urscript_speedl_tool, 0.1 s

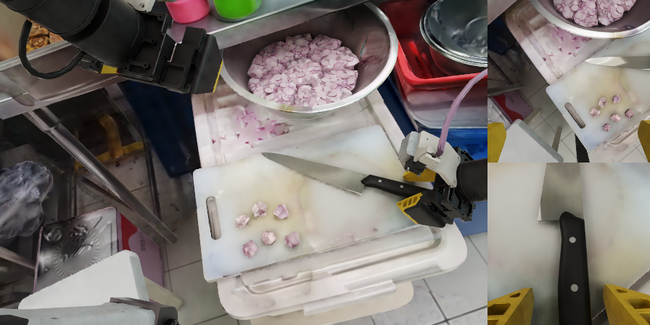R 179 529 262, -65 71 28, 41 1 91, 51. L -135 261 308, 18 90 40, 92 0 -40, 94. Camera 561, -14 83 54, 99 17 0

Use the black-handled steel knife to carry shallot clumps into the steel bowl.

speedl(in_tool([0.000, 0.000, 0.000, 0.00, 0.00, 0.00]), a=5) # right
rq_move(120) # right
speedl(in_tool([0.000, 0.000, 0.000, 0.00, 0.00, 0.00]), a=5) # left
rq_move(0) # left
